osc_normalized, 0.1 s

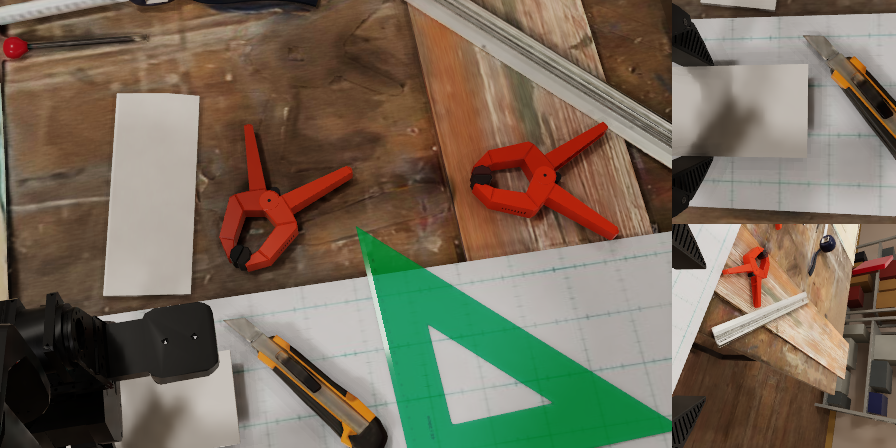R 271 -440 192, 76 33 -55, 38 -92 -2, 108. L 276 217 35, 1 0 -100, -100 2 -1, 81. Camera 141 50 814, 34 -6 -94, -17 -99 0

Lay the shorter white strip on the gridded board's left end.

[0.000, 0.000, 0.000, 0.000, 0.000, 0.000, -1.00, 0.006, -0.005, -0.027, 0.000, 0.000, 0.000, -0.21]
